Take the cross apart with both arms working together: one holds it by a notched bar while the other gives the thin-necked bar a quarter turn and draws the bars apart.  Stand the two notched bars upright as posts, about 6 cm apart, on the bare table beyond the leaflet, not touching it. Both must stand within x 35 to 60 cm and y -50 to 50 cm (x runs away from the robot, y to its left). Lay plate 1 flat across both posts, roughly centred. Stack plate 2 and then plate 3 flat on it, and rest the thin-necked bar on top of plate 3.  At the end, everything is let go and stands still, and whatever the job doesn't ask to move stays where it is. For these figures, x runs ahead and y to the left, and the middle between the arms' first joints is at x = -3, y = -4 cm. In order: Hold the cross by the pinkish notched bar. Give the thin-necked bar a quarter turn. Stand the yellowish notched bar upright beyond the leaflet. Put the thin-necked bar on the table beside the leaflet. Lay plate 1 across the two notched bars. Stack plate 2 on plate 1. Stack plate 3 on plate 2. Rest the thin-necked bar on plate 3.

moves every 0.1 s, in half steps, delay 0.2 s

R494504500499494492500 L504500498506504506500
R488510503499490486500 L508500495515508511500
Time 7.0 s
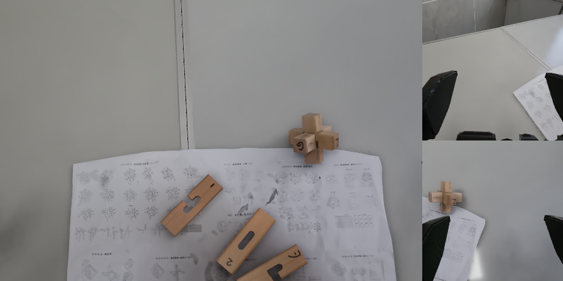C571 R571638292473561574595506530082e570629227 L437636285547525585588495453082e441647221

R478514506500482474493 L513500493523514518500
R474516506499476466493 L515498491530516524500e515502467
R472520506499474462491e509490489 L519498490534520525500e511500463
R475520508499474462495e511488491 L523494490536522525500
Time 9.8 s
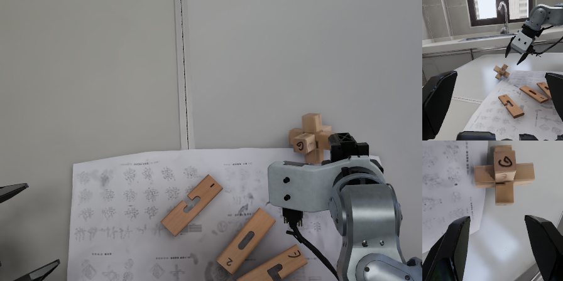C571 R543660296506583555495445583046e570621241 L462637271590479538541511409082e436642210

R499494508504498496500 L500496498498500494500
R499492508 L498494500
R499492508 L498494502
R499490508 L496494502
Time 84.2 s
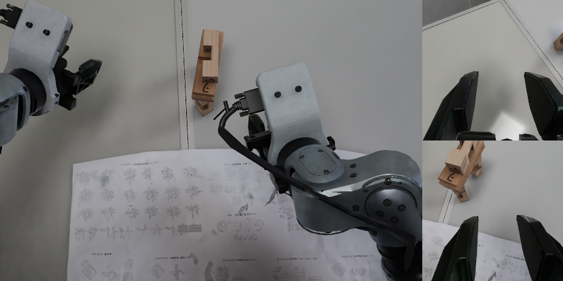C571 R520645306481569570597500526032e556628250 L466650327535563569589500455042e432623256

hold
hold
hold
hold
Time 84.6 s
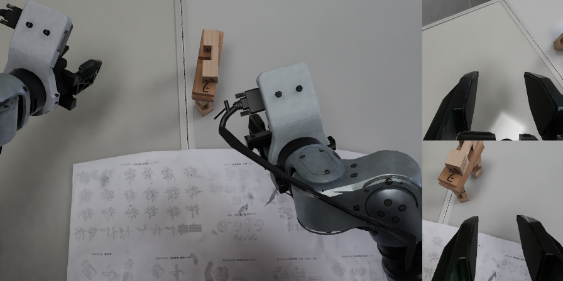C571 R520645306481568571597500526032e556628250 L466650327535563569589500455042e432623256

hold
hold
hold
hold
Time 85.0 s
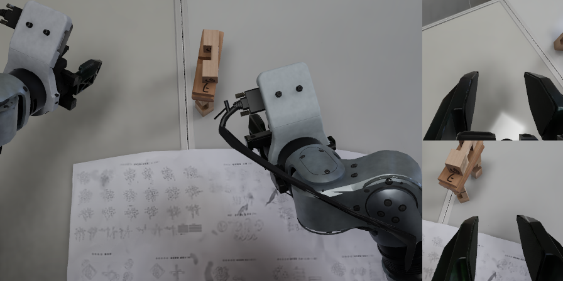C571 R520645306481568571597500526032e556628250 L466650327535563569589500455042e432623256

hold
hold
hold
hold
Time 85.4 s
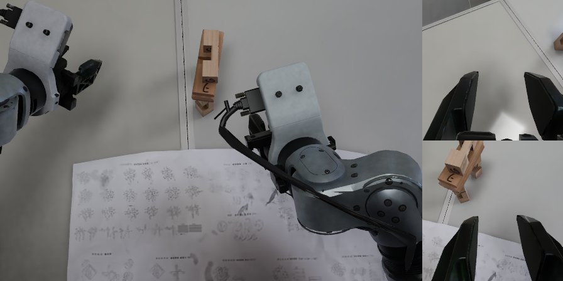C571 R520645306481568571597500526032e556628250 L466650327535563569589500455042e432623256

done
